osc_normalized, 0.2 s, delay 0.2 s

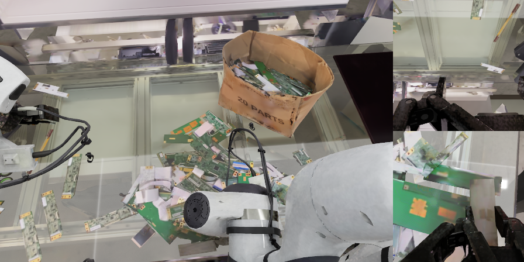R 179 -148 69, 13 -51 -85, -99 -15 -5, 32. L 350 362 388, 47 1 -88, -2 100 0, 88. Camera -68 42 950, 54 -5 -84, -9 -100 0

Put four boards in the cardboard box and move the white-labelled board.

[0.291, -0.071, 0.183, 0.001, 0.000, -0.108, 0.99, 0.000, 0.000, 0.000, 0.000, 0.000, 0.000, -1.00]
